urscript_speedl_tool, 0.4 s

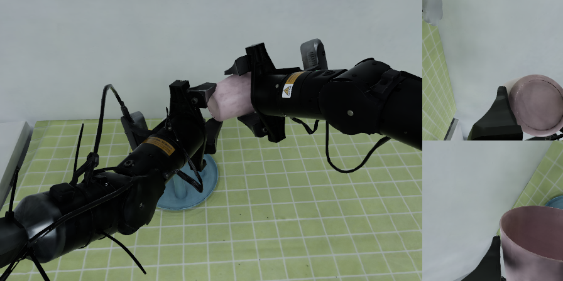R 41 317 390, -49 54 68, 27 84 -46, 70. L -9 321 368, 45 15 88, -14 -96 23, 57. Camera 575, -2 74 67, 100 2 0

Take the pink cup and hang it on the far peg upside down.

speedl(in_tool([0.000, 0.000, 0.000, 0.00, 0.00, 0.00]), a=5) # right
rq_move(164) # right
speedl(in_tool([-0.002, 0.003, -0.001, 0.00, 0.00, 0.00]), a=5) # left
rq_move(213) # left
